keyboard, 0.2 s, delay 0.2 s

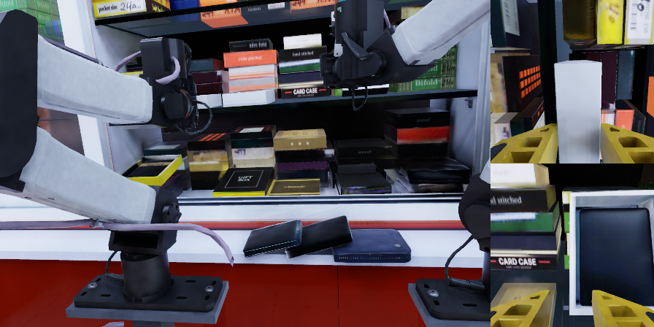R 209 -18 744, 19 0 98, 98 0 -19, 28. L -132 23 726, -8 2 100, 1 -100 3, 27. Camera 257, -2 21 98, 100 8 0

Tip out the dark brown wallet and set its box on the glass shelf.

L> z40
